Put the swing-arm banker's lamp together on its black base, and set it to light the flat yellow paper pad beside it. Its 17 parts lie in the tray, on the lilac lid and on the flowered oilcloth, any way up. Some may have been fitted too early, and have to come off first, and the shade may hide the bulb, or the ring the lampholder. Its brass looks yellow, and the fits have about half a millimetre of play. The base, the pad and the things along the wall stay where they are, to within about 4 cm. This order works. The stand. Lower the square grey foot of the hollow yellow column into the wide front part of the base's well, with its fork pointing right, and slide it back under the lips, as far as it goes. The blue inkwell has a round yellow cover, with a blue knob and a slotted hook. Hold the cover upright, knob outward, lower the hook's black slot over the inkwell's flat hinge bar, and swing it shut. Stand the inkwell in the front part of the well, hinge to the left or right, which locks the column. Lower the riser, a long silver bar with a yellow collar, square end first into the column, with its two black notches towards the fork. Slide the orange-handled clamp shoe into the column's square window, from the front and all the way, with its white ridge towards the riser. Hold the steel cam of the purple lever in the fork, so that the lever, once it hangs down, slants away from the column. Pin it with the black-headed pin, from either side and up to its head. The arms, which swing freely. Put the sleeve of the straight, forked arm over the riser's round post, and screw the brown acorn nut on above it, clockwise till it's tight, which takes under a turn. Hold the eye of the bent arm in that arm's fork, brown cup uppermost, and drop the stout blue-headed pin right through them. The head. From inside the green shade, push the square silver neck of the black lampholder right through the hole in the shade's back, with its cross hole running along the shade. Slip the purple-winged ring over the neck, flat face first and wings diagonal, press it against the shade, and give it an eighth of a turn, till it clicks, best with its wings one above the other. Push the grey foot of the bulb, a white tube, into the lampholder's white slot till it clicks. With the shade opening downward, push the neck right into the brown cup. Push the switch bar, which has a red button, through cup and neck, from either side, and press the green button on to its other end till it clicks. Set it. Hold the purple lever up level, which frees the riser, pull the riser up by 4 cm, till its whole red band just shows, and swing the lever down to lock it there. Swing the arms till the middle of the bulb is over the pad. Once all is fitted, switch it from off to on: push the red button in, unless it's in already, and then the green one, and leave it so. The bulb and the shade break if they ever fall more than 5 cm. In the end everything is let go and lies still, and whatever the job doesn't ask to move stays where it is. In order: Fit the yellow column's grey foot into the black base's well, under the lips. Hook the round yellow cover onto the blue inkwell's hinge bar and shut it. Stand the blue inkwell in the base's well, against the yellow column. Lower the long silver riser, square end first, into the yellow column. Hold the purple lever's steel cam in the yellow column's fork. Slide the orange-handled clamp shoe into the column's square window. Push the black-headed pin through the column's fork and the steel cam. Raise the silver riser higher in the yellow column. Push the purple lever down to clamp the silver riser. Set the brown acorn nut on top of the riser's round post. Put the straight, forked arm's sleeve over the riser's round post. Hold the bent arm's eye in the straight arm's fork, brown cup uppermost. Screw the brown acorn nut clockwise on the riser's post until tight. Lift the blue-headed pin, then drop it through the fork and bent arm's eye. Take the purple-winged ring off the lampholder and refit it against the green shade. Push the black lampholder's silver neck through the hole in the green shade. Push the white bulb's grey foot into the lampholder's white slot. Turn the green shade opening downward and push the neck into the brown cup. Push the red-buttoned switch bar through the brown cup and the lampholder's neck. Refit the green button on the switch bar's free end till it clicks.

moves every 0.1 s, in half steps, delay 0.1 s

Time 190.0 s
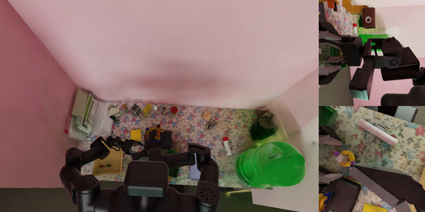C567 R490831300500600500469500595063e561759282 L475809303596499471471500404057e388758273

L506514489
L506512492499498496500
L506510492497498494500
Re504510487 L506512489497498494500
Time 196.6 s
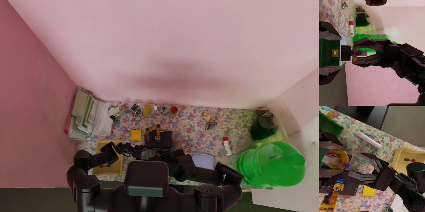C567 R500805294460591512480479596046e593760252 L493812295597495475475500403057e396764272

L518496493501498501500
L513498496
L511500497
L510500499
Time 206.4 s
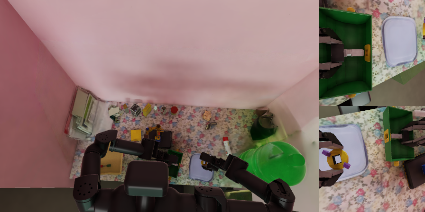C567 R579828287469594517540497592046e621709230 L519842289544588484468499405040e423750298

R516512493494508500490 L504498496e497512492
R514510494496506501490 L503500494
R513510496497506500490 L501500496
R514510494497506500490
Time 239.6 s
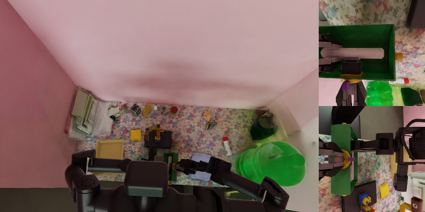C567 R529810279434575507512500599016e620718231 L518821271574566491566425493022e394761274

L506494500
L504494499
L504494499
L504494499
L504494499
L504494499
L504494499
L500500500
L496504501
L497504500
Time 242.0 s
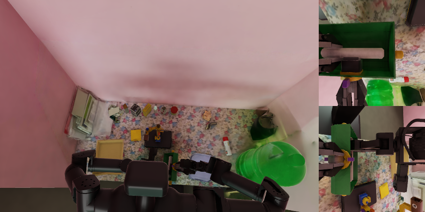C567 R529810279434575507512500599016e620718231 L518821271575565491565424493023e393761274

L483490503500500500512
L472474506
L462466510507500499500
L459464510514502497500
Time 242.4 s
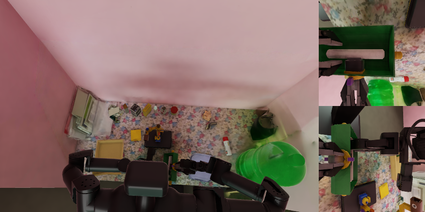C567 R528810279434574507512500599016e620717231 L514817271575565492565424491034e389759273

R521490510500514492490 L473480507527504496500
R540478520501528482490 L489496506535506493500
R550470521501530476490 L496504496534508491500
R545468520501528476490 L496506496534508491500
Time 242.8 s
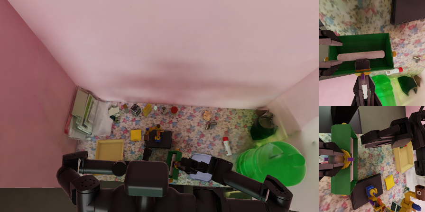C567 R533808282441579516526499597016e620711232 L510815273578563502561426473034e384756271

R538474518499530479490 L496504496535506493500
R530478515499532482490 L496506496535506493500
R521484513496532484490 L497506494534508491500
R514488508493532487490 L494508497534506491500
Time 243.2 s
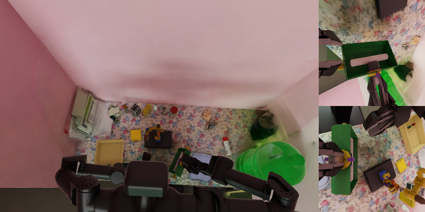C567 R541803284459587526548496588016e620704234 L510815273582556514554433449034e383757267

R504492507493534490490 L493508499535506493500
R500494506493536493490 L493510496535506493500
R496496504492536494490 L494508497535508493500
R496502504492534494490 L496510496535508493500
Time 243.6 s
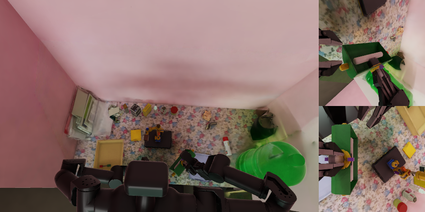C567 R543803284473592528569498572016e620712234 L509816273586546524548447430034e382758264

R493504504490534496490 L497508497535506493500
R494504500490536496490 L499508496534506491500
R494504500490536496490 L499506496534508491500
R493508496487536496490 L497508497535508493500
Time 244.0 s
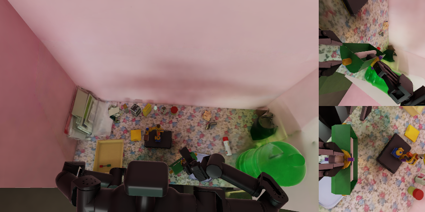C567 R542803283486595527587499549016e618725234 L508817274590532530540469414034e383760262

R493508496487536496490 L497506497537508491500
R492508494489536497490 L499506499537508491500
R494506497493522499490 L499508499535506493500
R497504497497506500490 L499506499535506493500
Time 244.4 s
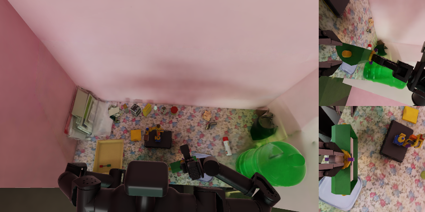C567 R541804283493597522596500529016e616733234 L507817273593519532534489407034e386762261

L499506499537508491500
L499506501537508491500
L506506506527504493500
L513502507517502494500
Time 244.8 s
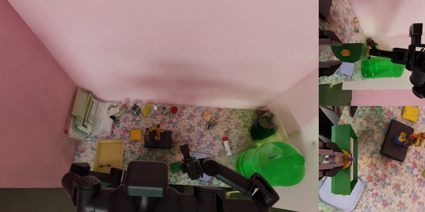C567 R540804283494597522596500528016e615734234 L507819273595505530529514405034e390766261

L517500506513504496500e523510514
L516500504513504496500e523508514
L511498503508502497500
L506498500
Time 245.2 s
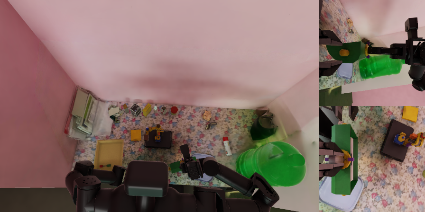C567 R540804283494597522596500528016e615734234 L509819274596501528528520406034e394767263

hold
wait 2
L516498504
L525498508
L527496510
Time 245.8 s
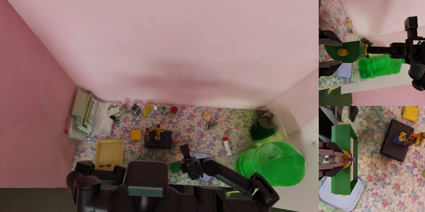C567 R540804283494597522596500528016e615734234 L512819274596500528528520406034e395768263

L521498510501500501500
L517498508
L514496508
L513498507
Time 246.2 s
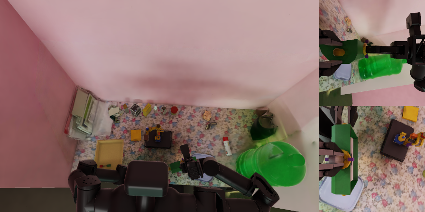C567 R540804283494597522596500528016e615734234 L515818275596501528527521406034e397769264

L514498508
L514500508
L511500508
L506500506500500500466
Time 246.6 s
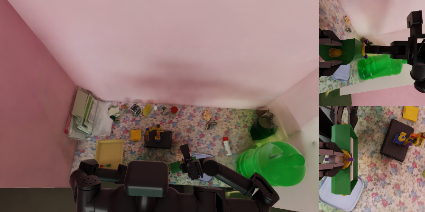C567 R540804283494597522596500528016e615734234 L518818276596501528527521406034e399770264

L501500504500500500466
L500502503500500500478
L500502503500500500483
L500500503500500500483
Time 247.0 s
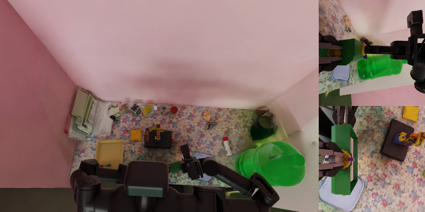C567 R541805283494597522596500528016e615734234 L518818276596500528527521406018e399770265

L500500503500500500483
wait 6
R500500500500500500516
R500500500500500500516
R501474493500500500514
R504446487 L501494499
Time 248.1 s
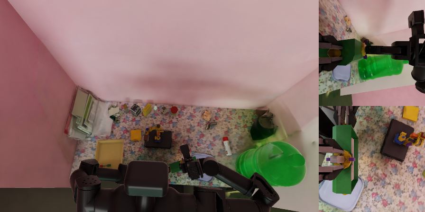C567 R540804282494597521596500528029e615733234 L518819277596501528527521406018e400770265

R494442506504492501500 L501494499
R480450525508482506500
R460468545511476511500
R453482558513472513500
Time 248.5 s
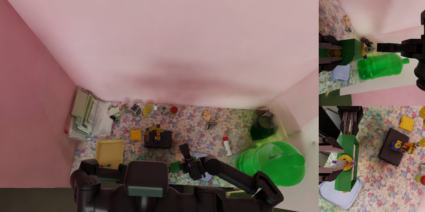C567 R537793285487596524592503539031e616731237 L518818277596501528527521406018e399770265

R465492544510482510500
R465492547510482510500 L487496507486502497490
R455494551510474513500 L476494516472504494490
R465494544510482510500e482524535 L480494514479502496490
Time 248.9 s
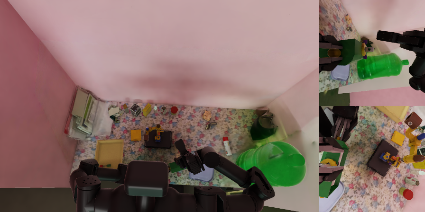C567 R528792294475593527584507555031e611739244 L516817278596502526526510404018e398769265

R466492542509482508500e480520537 L482494513477502497490
R458492548510474510500 L479490513469504494490
R465492544510482510500 L480494511479504496490
R465490544510482510500 L480494511479504496490
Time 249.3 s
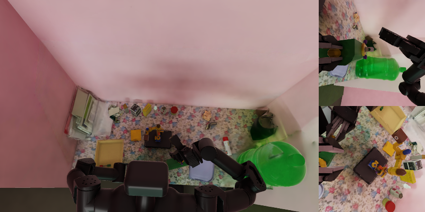C567 R522791301466590528575508565031e607744251 L513817281597503525525495403018e395767266

R458492551510474513500 L476490513469504494490
R466490542507482510500e487498535 L479492513477502497490
R465490544509482508500e496484535 L480492511477504497490
R462494550511474508500 L477490514469506494490
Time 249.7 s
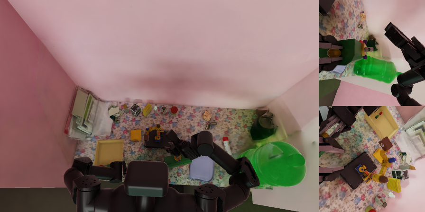C567 R514790310454585526562510578031e602748257 L508815284598505521522474406018e391764267

R468492538509482508500 L480494511479504496490
R465492535509480508500 L480494511479502496490
R455494545511474511500e496476535 L477492514469504494490
R465494535509482508500e500474531 L482494513477504497490
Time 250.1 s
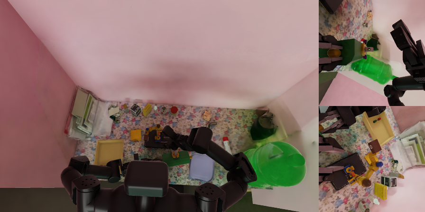C567 R507789317445580524550508586031e600747262 L505814286598505518519458411018e388761268

R472498537508480506500 L482492513479504499490
R459494550510474510500 L477490514470504496490
R469496537507480507500 L479492513479502496490
R468496538507480507500 L480492511479504496490
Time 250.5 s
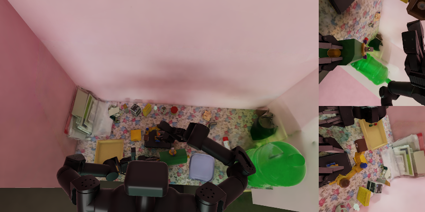C567 R499787325436574519535506594031e599743268 L500812290599506515516442420018e384757269

R458494548510474510500 L476490513469506494490
R466498537509482508500 L479492516477502497490
R465510530506488506500 L477488517477502497490
R451520533504484507500 L473486516467506493490
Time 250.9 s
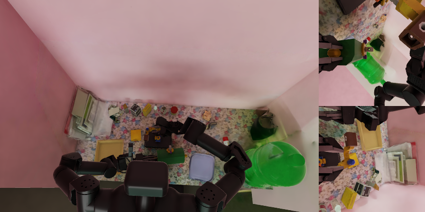C567 R492787333429569514521502598031e595742274 L496811292599506511512427432018e381753270

R463514520501490504500 L463482523465506493490
R489508506 L462480521463506494490
L456476518463506494490
L453474518463506494490
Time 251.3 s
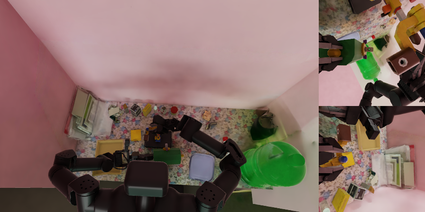C567 R487789336427567511515501599031e591744277 L488807295600503505505410458018e376746271

L445470516465506496490
L441466511465506496490
L436462504472506494490
L435460497479506496490
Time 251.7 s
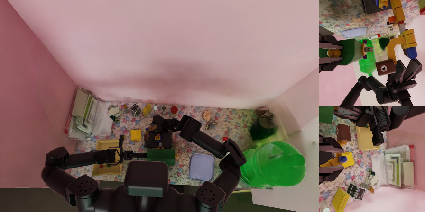C567 R487789336427567511515501599031e591744277 L479802296600501500501402479018e371739270

L436460493480504497490
L439462490483504497490
L446466489487504499490
L455470489490502499490
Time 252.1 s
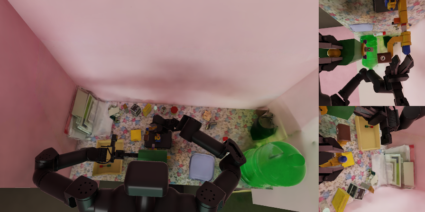C567 R487789336427567511515501599031e591744277 L466795294600499496498400492018e366731266

L463474492493502499490
L470480493493502499490
L482486496
L486488503
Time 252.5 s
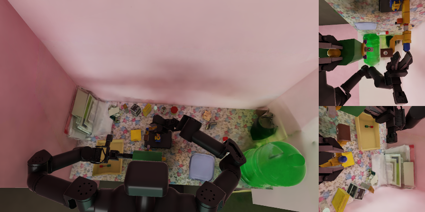C567 R487789336427567511515501599031e591744277 L460790292600498494498400497018e363726263

L486488506496500499490
L486490509
L486490509496500499490
L486490509
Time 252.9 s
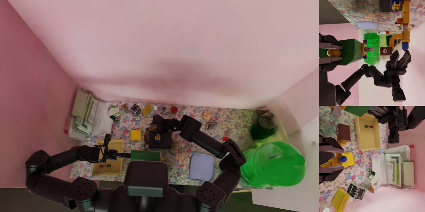C567 R487789336427567511515501599031e591744277 L457788293600498493498400500018e362725262

L487490510
L489492509499500499490
L493494504
L497498503
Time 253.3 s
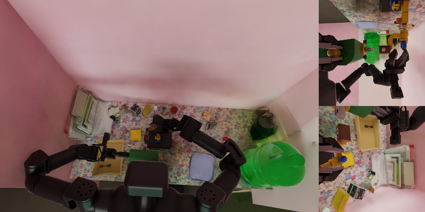C567 R487789336427567511515501599031e591744277 L455787294600497493497400500018e362724262

hold
hold
R490508501 L500498508
R483516503 L499496516
R479518501503498500500 L500496517497498500490
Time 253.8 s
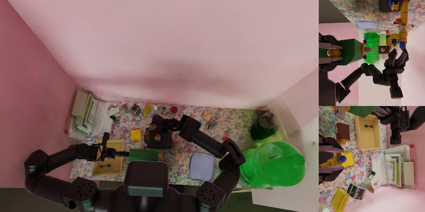C567 R485790337427567511515501599031e590745278 L455787295600498493498400500018e362724262

R486516500 L501496513
R487514499 L501498504
R490512501 L501498501
R489512500
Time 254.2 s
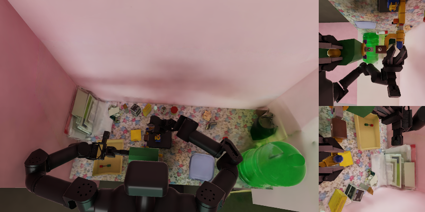C567 R483792337427567511515500599031e588746278 L455787297600498494498400501018e362724263

R490512501
R489512500
R493508499
R497504497500500500469
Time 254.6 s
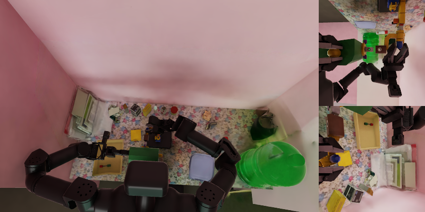C567 R481794337427567511515500599031e586747279 L455787297600498494498400501018e362724263

R500502500500500500469
R500502500500500500480
R500502500500500500482
R501502499500500500482
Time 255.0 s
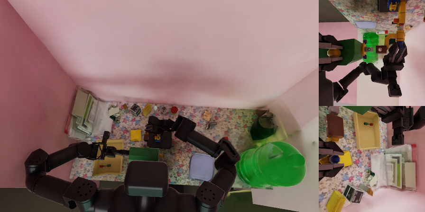C567 R480794337427567511515500599018e586747279 L455787297600498494498400502018e362724263

R501502499500500500482
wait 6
L500500506
L501498510
L501498513
L501500510501502501490
L500500508
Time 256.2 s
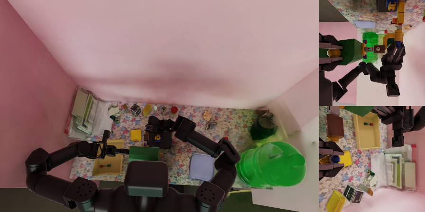C567 R480794337427567511515500599018e586747279 L455786299600498494498400502018e363725264

L500500508
L501500510
L501500513
L500500514
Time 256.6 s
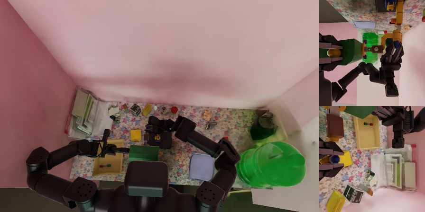C567 R480794337427567511515500599018e586747279 L456786300600498493498400501018e363725265

L500500514
L501500513
L501500513
L501500516
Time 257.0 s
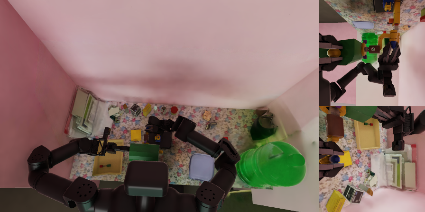C567 R480794337427567511515500599018e586747279 L456787303600498493498400501018e364725267

L501500513
L501500513
L501500513
L500500514
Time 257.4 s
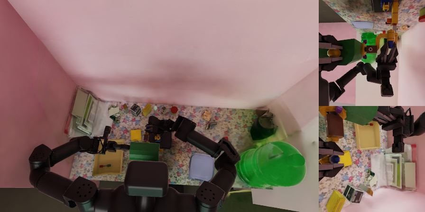C567 R480794337427567511515500599018e586747279 L456787305600498493498400502018e365726268

L500500514
L500500508
L500500506
L499500504
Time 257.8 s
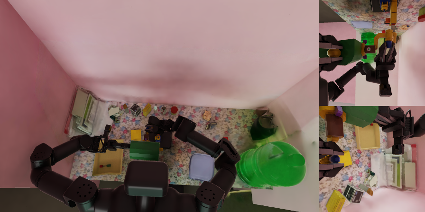C567 R481794337427567511515499599018e586747279 L456786307600498493498400502018e365726269

L499500504
L499502504
L499502504
L499500504
L499500504
L499502504
L499502504
L499502504
L499500504
L499500504
L499500504
L499500504
L499500504
L500500500
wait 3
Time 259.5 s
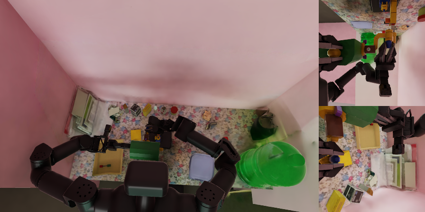C567 R481794337427567511515499599018e586747279 L456786307600498493498400501018e365726269

hold
R499500499 L499500501500500500522
L499500501500500500522
R499500499500500500514 L472504500500502500519
R500498500500500500514 L445508499500504503506
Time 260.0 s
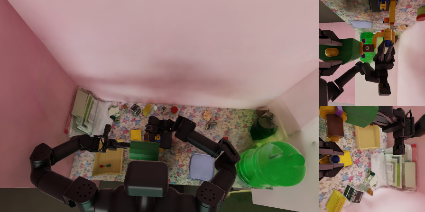C567 R481794337427567511515500599019e587747278 L455786307600497493497400501038e365726269

R520480497499500501512 L446524500510510513500
R540456497 L462536501518516521500
R535450496489506509500 L477536500523518523500
R521456493477510514500 L486536500523520523500
